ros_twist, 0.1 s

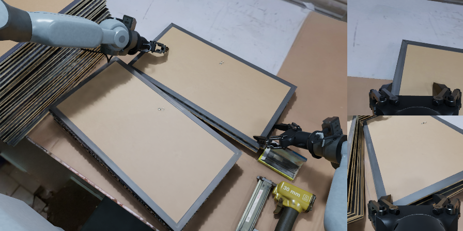R 645 -268 52, 17 70 -70, 90 -40 -19, 89. L 773 244 54, 72 -8 -69, 4 -99 15, 89. Camera 178 -203 823, 41 25 -88, 54 -84 0

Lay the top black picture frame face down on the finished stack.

right_twist: {linear: {x: -0.003, y: -0.026, z: -0.022}, angular: {x: -0.08, y: 0.00, z: -0.07}}
right_gripper: {position: 0.089}
left_twist: {linear: {x: -0.003, y: 0.029, z: -0.006}, angular: {x: 0.05, y: -0.01, z: 0.02}}
left_gripper: {position: 0.089}
